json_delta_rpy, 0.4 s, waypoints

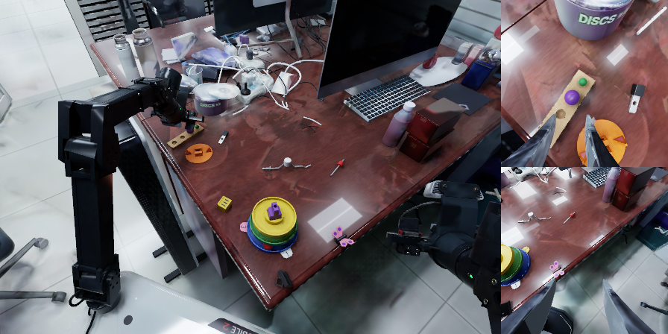R 294 -266 210, 74 19 -65, 25 -97 0, 57. L 526 393 65, 48 8 -87, 15 -99 0, 38. Camera -43 -61 654, 61 24 -75, 36 -93 0

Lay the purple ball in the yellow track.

{"right": {"position": {"x": 0.1, "y": 0.0, "z": 0.3}}, "left": {"position": {"x": 12.2, "y": 3.4, "z": -15.7}, "rotation": {"roll": 0.1, "pitch": -0.4, "yaw": 0.1}, "grip": 0.44}}
